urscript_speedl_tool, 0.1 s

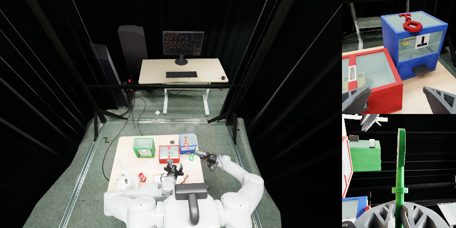R 192 1070 489, -94 -22 26, 21 -98 -4, 8. L 33 1108 416, 27 45 85, 95 0 -30, 58. Camera 1274, -1 77 64, 100 1 0

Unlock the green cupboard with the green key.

speedl(in_tool([0.000, 0.000, 0.000, 0.00, 0.00, 0.00]), a=5) # right
rq_move(255) # right
speedl(in_tool([0.085, 0.094, -0.007, -0.48, 0.53, 0.32]), a=5) # left
rq_move(67) # left
